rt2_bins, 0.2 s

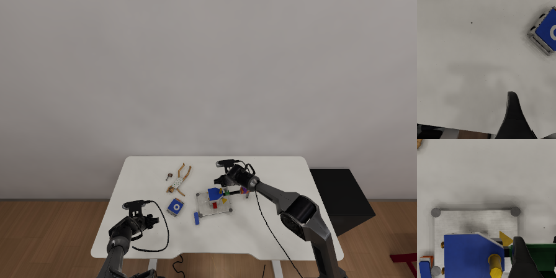R 416 2 180, 36 9 -93, 18 -98 -3, 28. L 222 361 185, 40 0 -91, 16 -98 7, 39. Camera -49 76 1019, 67 2 -75, 1 -100 -2

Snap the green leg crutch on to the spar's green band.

0 130 128 127 127 135 129 255 128 128 128 128 128 128 155
